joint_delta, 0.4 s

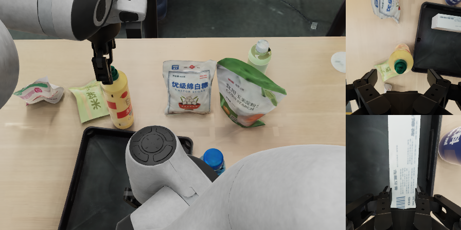R joints 25 7 16 -150 -2 157 3, 323 36 74, -2 1 -100, -12 -99 -1, 34. L joints -4 10 -7 -112 2 122 32, 578 134 258, 0 1 -100, -100 -1 0, 85. Camera 104 2 905, 48 0 -88, 0 -100 0

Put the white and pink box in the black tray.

R510516483490453526543466
